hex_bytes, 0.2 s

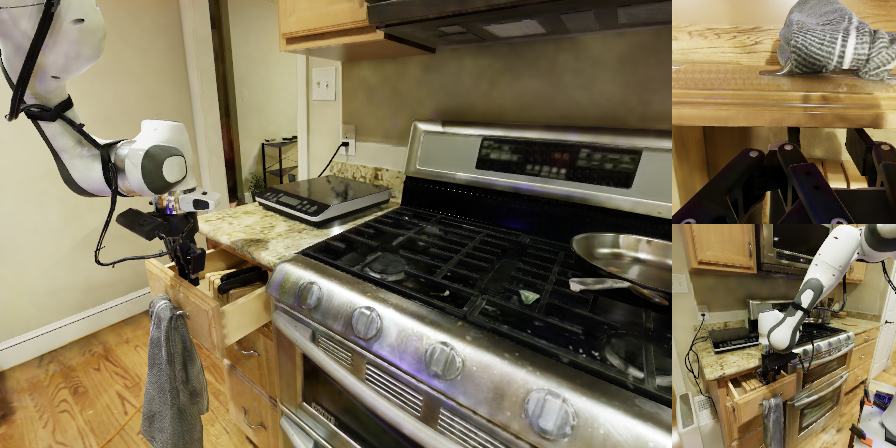R -330 380 656, 0 100 0, -78 0 63, 40. Camera 320, 1 34 94, 100 -2 0

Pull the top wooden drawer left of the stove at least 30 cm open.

8578018018008008008DD
